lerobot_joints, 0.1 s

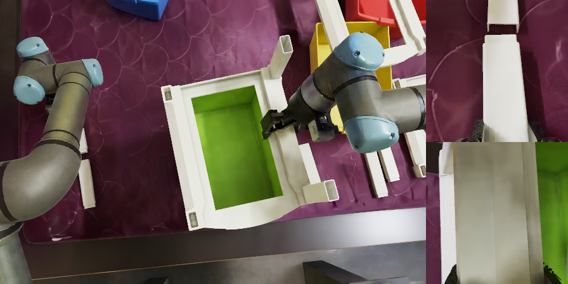R joints 93 -80 100 -98 -70 -3, 472 -98 375, -22 35 -91, -4 93 36, 67. L joints 93 -25 61 -96 -92 -2, 646 511 27, -50 -6 -86, -12 99 0, 38. Camera 299 76 1229, 19 -2 -98, -10 -99 0
{"right_j1.pos": 93.0, "right_j2.pos": -79.9, "right_j3.pos": 100.3, "right_j4.pos": -98.4, "right_j5.pos": -69.6, "right_j6.pos": -3.1, "right_grip.pos": 76, "left_j1.pos": 93.4, "left_j2.pos": -25.1, "left_j3.pos": 60.9, "left_j4.pos": -96.3, "left_j5.pos": -92.4, "left_j6.pos": -2.4, "left_grip.pos": 44}

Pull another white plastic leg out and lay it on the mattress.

{"right_j1.pos": 93.0, "right_j2.pos": -79.9, "right_j3.pos": 100.3, "right_j4.pos": -98.4, "right_j5.pos": -69.6, "right_j6.pos": -3.1, "right_grip.pos": 46, "left_j1.pos": 93.4, "left_j2.pos": -24.7, "left_j3.pos": 60.7, "left_j4.pos": -96.5, "left_j5.pos": -92.4, "left_j6.pos": -2.4, "left_grip.pos": 75}
